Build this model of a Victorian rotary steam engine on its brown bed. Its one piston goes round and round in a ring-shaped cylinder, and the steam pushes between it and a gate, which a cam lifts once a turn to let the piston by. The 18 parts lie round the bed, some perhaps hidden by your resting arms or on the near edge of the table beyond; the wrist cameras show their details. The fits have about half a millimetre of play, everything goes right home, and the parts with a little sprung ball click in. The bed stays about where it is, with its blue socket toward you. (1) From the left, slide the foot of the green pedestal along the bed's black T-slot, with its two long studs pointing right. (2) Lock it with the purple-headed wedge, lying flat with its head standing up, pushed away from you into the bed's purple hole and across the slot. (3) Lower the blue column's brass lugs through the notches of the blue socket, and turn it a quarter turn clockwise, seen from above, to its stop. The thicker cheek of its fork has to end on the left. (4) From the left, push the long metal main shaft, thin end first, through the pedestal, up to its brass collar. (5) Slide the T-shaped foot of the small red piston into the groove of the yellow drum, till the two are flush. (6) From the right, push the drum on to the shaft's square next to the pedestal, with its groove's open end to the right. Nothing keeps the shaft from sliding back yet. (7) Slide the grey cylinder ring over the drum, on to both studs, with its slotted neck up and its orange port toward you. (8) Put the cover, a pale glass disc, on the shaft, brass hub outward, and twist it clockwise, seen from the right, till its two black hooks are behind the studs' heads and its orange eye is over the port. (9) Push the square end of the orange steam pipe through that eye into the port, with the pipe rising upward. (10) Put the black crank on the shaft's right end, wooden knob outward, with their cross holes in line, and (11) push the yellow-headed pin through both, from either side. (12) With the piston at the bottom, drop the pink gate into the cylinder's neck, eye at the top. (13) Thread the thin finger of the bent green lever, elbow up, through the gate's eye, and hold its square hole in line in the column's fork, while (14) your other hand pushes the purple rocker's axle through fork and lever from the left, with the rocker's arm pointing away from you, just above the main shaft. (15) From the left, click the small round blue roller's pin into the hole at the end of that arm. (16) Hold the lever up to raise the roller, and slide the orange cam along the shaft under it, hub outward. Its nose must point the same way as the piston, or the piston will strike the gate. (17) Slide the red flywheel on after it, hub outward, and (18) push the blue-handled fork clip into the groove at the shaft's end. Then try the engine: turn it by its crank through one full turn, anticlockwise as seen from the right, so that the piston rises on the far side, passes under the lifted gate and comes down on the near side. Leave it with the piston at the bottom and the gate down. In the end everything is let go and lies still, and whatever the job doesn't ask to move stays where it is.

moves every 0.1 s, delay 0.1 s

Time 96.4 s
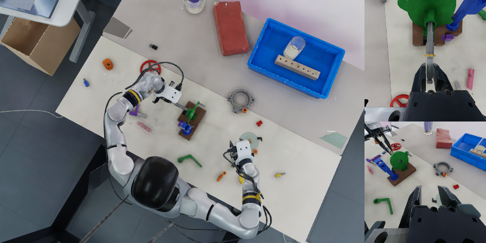C580 R550832293479557579597500526033e551780220 L490850334540589477449501414012e441799310

L506500496
L506500495
L507500495
L507500495
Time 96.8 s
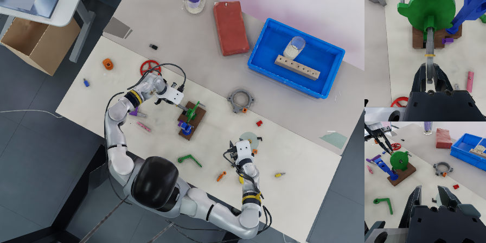C580 R550832293479557579597500526033e551780220 L492850333540589477449501414012e442799310

L507500495
L506500496
L507500496
L507500495
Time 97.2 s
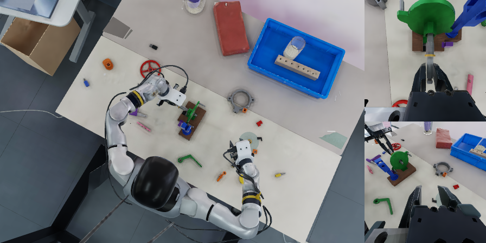C580 R550832293479557579597500526033e551780220 L494850332540589477449501414012e443799310

L507500495
L506500495
L507500496
L507500496
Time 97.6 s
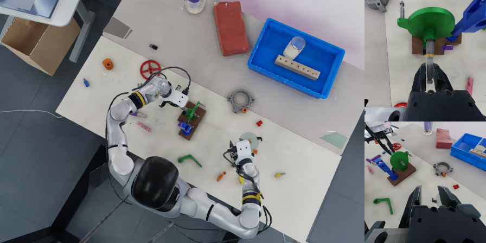C580 R550832293479557579597500526033e551780220 L496850330540589478449501414012e444799311

L507500495
L507500495
L507500495
L507500495
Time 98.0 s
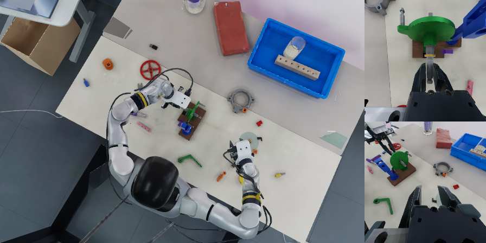C580 R550832293479557579597500526033e551780220 L499851329540589478449501414012e445799311

L506500495
L507500495
L507500496
L506500496
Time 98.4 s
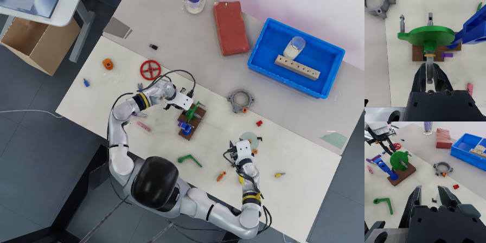C580 R550832293479557579597500526033e551780220 L501851327540589478449501414012e446799311

L505499496499501499490
L506498495499502498490
L505498496
L504499497
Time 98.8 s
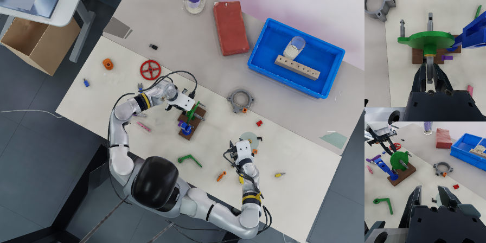C580 R550832293479557579597500526033e551780220 L502851327541589477449501414012e447799311

L504499497
L504499497
L503499497
L503498497
L503499497
L503499497
L503499498
L502499498
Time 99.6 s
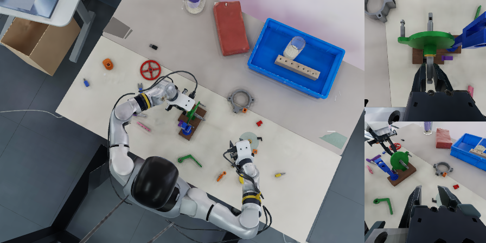C580 R550832293479557579597500526033e551780220 L502850327541588477448502414012e447799311

L501499499
L501499498
hold
R509495511500506500508
R519491522499513500508
R520491522499514501505
R523494521499516501500
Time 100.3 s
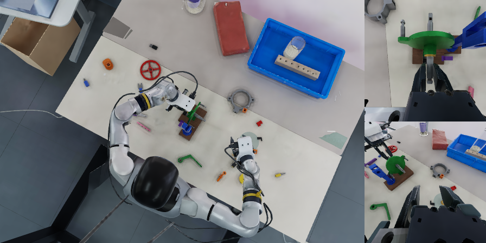C580 R553830298486558581599500517041e552782222 L503850326541588477448502415012e447799311

R525495523499519500500
R526497526500521500500
R527499523499522500500
R526503519499523500500
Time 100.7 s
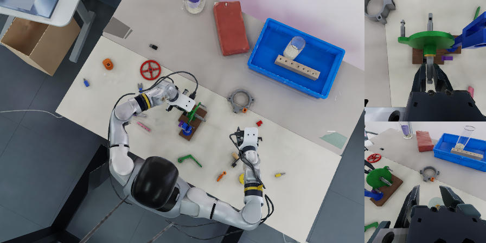C580 R561830306504558581600501495041e555787227 L503850326541588477448502415012e447799311

R525504518499523500500
R523506515500523499500
R522507514500522499500
R520509512501522499500
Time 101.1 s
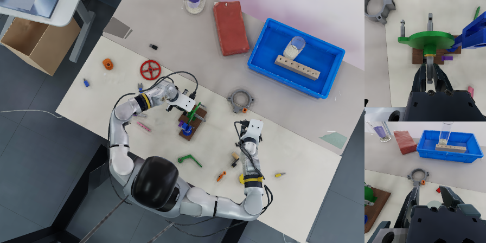C580 R568834312525560576595500469041e556793234 L503850326541588477448502415012e447799311

R519510511501522499500
R517514508501523499500e498527518
R516517506501523499500e496530517
R516516505502523499500
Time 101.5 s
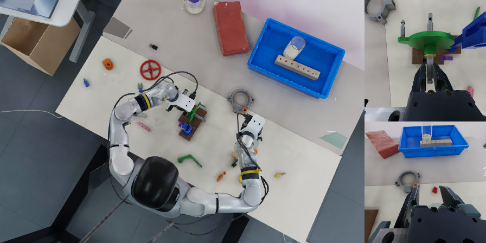C580 R572841314541562567585500448041e556800240 L503850326541588477448502415012e447799311

R519512504502523497500
R515519500501522497500
R512521497501519497500
R509516496501514497500e490522507
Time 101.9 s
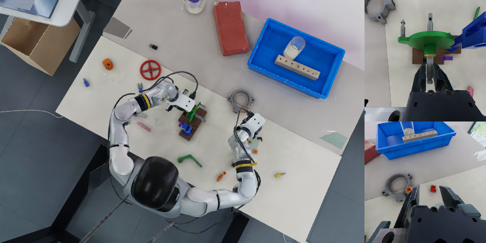C580 R576851315559562552567500425041e553810245 L503850326541588477448502415012e447799311

R506511496501511497500e491519504
R504507498502508497500
R504504499502507497500
R503504500502505498500
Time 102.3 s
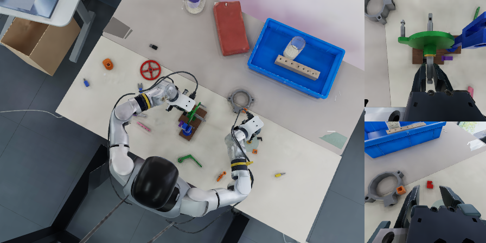C580 R577856312565561545558499419041e550816247 L503850326541588477448502415012e447799311

R502503501501504498500
R501503500501504498500
R500503500501503498500
R500503500501503498500
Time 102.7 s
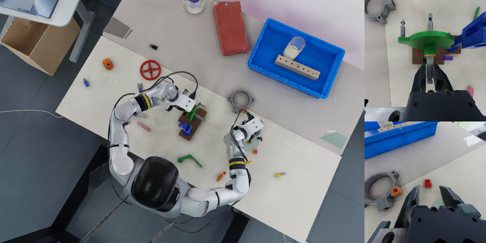C580 R578859311568561541553499415041e549818248 L503850326541588477448502415012e447799311

R500502501
R499500503
R500497503
R499496504
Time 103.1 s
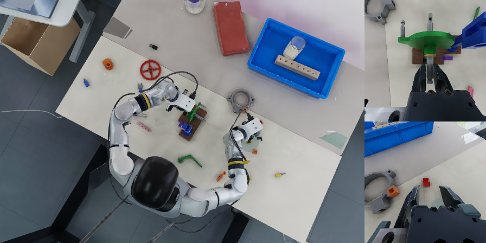C580 R578861311569561539550499413041e548819248 L503850326541588477448502415012e447799311

R499496504
R499496504
R499496504
R498497503
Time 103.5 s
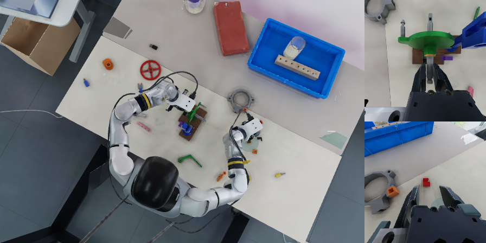C580 R578860311570560539550498414041e548819248 L503850326541588477448502415012e447799311

R498497503
R499498502
hold
hold
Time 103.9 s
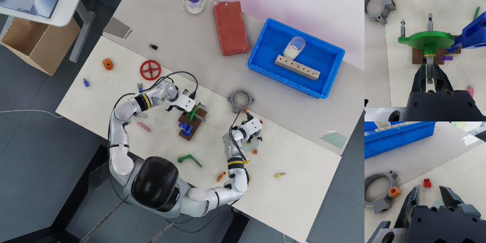C580 R578860311570559540551498414041e547820249 L503850326541588477448502415012e447799311

hold
R502506502501500500500
R504512504
R506515503502501500500
R506510501
R506507500
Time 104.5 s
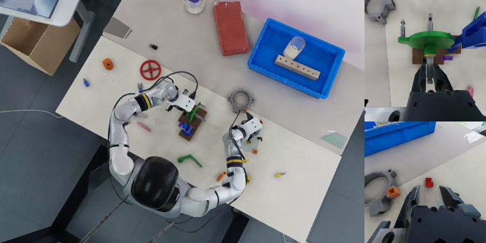C580 R579863313570559541551500414041e546821250 L503850326541588477448502415012e447799311

R506508500
R505509501
R506508501
R506508501
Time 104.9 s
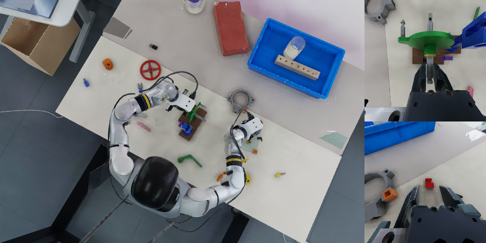C580 R580866313570559541550501414041e545822252 L503850326541588477448502415012e447799311

R506507501
R504506500
R502503499
R501502498500500500460
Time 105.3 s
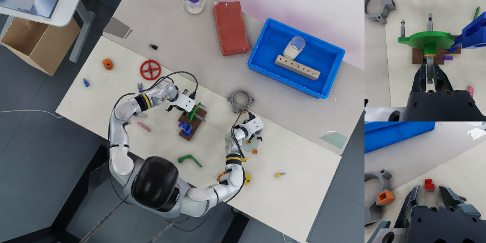C580 R581867314570559541550501413041e544822253 L503850326541588477448502415012e447799311

R500502498500500500460
R500502498500500500473
R501502498499500500483
R500502498499500500483
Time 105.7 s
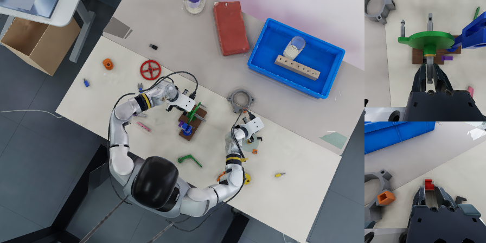C580 R581867314570558541550501413018e545821252 L503850326541588477448502415012e447799311

R500502498499500500483
R500502498
R500502499
R500502499
R500502499
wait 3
R498483492496497500490
R496464485493493499490
R490460477489488499490
R483467478488485501490
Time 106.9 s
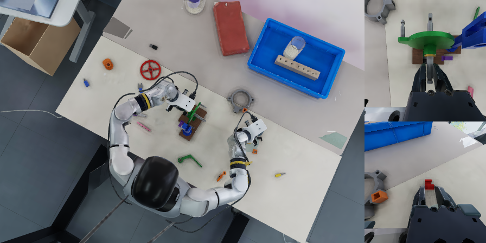C580 R583859308570560540555491417018e549816246 L503850326541588477448502415012e447799311

R483477473485484501490
R484480473485483500490
R487482473485483500490e507479475
R488485475485484500490e504481478
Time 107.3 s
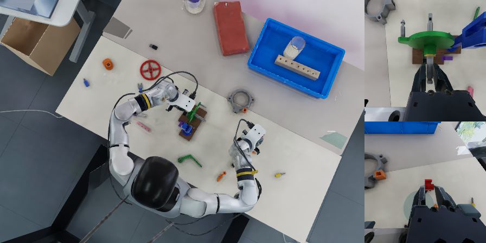C580 R579853296563567538569474433018e555807236 L503850326541588477448502415012e447799311

R490484478485484499490
R494482478486484498490
R493487477485483499490
R493488478485484499490
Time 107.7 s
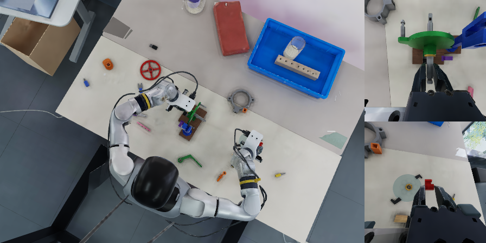C580 R577849286557574535579461454018e556799230 L503850326541588477448502415012e447799311

R493491478485484499490
R494492478485484499490
R496493477484484499490
R498493478484484498490
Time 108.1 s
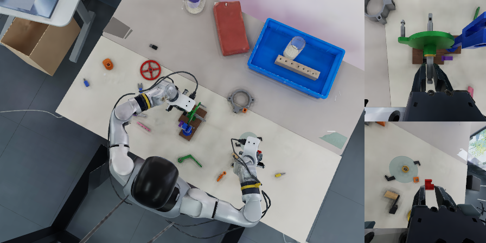C580 R575847279552580530585454475018e555792226 L503850326541588477448502415012e447799311

R499494479484484497490
R500494479484484496490
R501496479484483497490
R502496479484484496490
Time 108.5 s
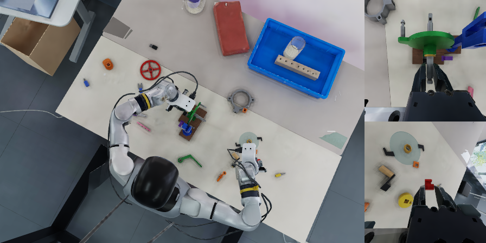C580 R574845269548585522587450505018e554786224 L503850326541588477448502415012e447799311

R503497480484484496490
R502499480483484497490
R504499481483484496490
R504500481483483496490
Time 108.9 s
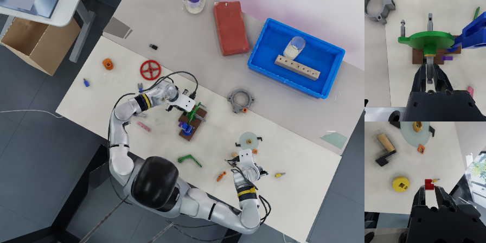C580 R575845262546588513582452531018e552783222 L503850326541588477448502415012e447799311

R504502482483483496490
R505502483483483496490
R505503485484483497490
R506503485484483496490
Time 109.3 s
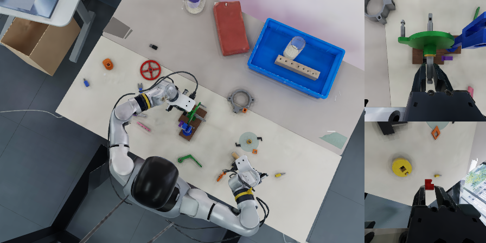C580 R576847255547588504572459555018e552781221 L503850326541588477448502415012e447799311

R506504486484483496490
R505506487484483496490
R506506487483483497490
R507507487483482497490
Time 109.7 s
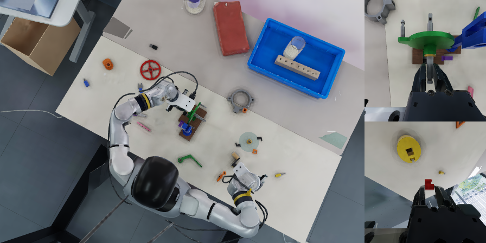C580 R577849249550587495559470575018e551782220 L503850326541588477448502415012e447799311

R507510489483482497490
R509511489483483496490
R510514492483483496490
R512514492483483496490
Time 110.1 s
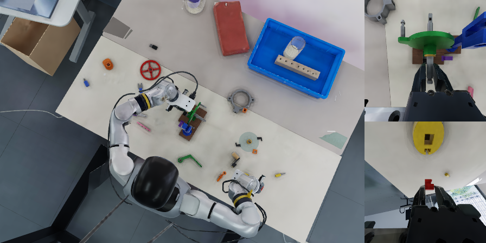C580 R579853246553584489542485590018e552785220 L503850326541588477448502415012e447799311

R509510495488488497490
R507509495491492498490
R505510495494495499490
R504512495494496499490
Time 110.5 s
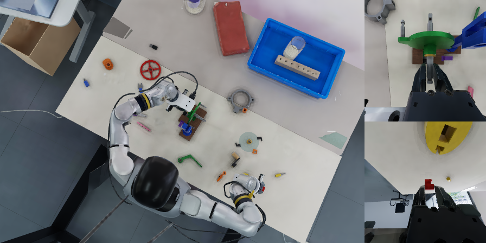C580 R581857245557581487530494595018e553789221 L503850326541588477448502415012e447799311

R504510495495497499490
R503509496495497499490
R504507496496497499490
R503508497496497499490
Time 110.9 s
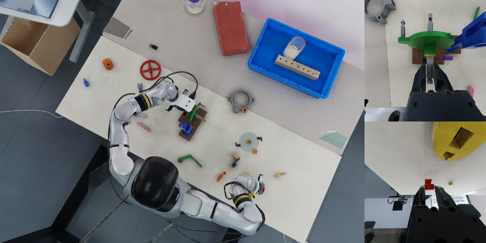C580 R582861244558580485527499596019e554792221 L503850326541588477448502415012e447799311

R503506497496497499490
R502504497497498499490
R502501498
hold
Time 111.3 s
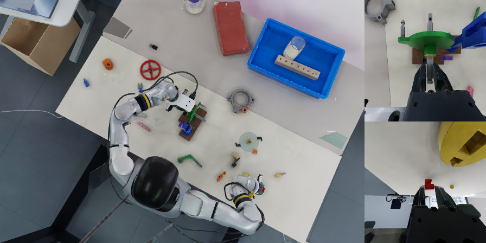C580 R582863244559579484525501597019e554794221 L503850326541588477448502415012e447799311

hold
R502499498
R501499499
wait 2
R501501499
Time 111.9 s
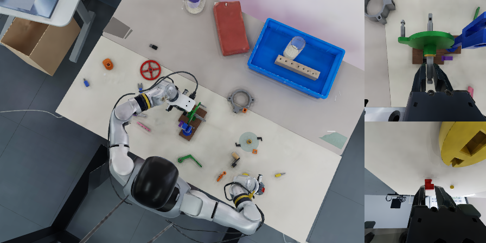C580 R582863244559579484525501597019e554795221 L503850326541588477448502415012e447799311

R501503499
R500504499
R499505500
R499504500
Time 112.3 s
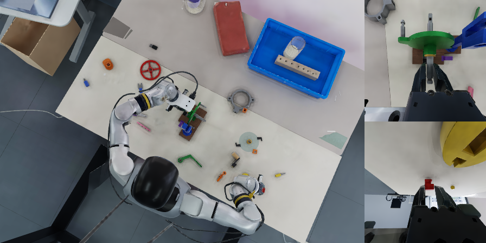C580 R582863244559579484525502597019e554795221 L503850326541588477448502415012e447799311

R500502499
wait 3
R499501499
R499502500
hold
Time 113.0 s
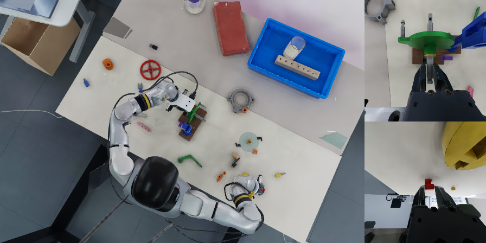C580 R582864243559579483525502597019e554796221 L503850326541588477448502415012e447799311

hold
R500501500500499501524
R500501501500499501524
R499501500500500501520
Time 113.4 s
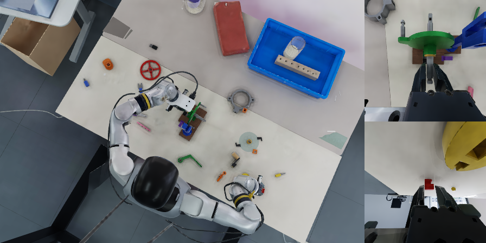C580 R582864244559579484524502597038e554796221 L503850326541588477448502415012e447799311

hold
hold
hold
hold
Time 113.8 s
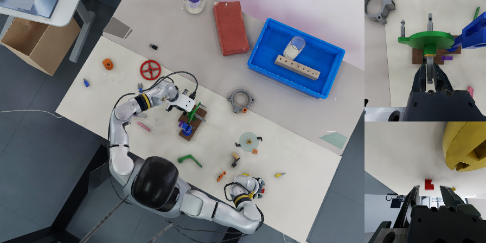C580 R582864243559579483525502597042e554796221 L503850326541588477448502415012e447799311

R501500503
R503500505
R504500507
R504499507
R503499506
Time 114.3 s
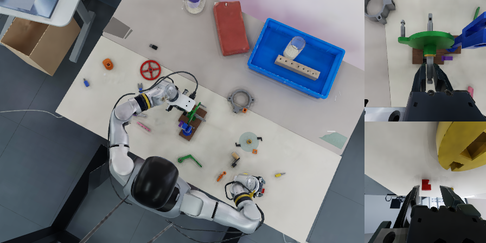C580 R583865245559579484524502597042e554796222 L503850326541588477448502415012e447799311

R502499505
R502498505
R502497506
R502496506
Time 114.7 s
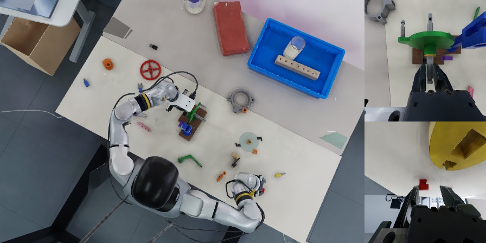C580 R584864247558579483525502597042e554797223 L503850326541588477448502415012e447799311

R502496506
R502496506
R502496506
R502495505
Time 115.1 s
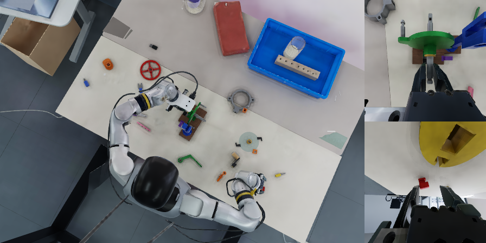C580 R584863248558580483525502597042e555797223 L503850326541588477448502415012e447799311

R502495505
R500492504
R499489504
R499490503
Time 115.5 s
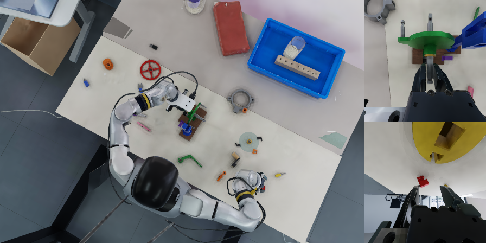C580 R584861249559579483525502597042e555796223 L503850326541588477448502415012e447799311

R499495504
R500497502
R500498502
R500498502
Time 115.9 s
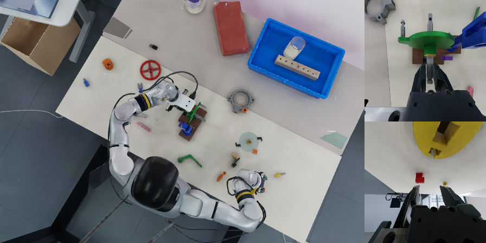C580 R584860249559579483524502597042e555795223 L503850326541588477448502415012e447799311

R501498502
R501498502
R500499502
hold
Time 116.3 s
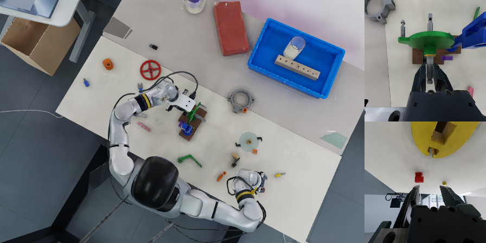C580 R584860249559579484524502597042e555795223 L503850326541588477448502415012e447799311

hold
hold
hold
R500496498500492500488
R500492497501484499488
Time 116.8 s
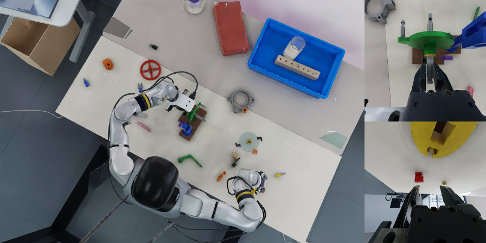C580 R584859249559579484523502597038e554793222 L503850326541588477448502415012e447799311

R499491495501478499492
R496494497501476501500
R497495497500476501500
R497496497500476501500
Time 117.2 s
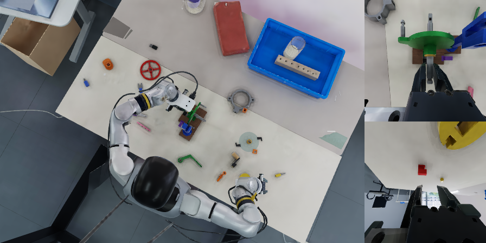C580 R585855248562578501497500600030e552784220 L503850326541588477448502415012e447799311

R497498496500476501500
R497498494500476500500
R497499494500476500500
R497499493500476500500
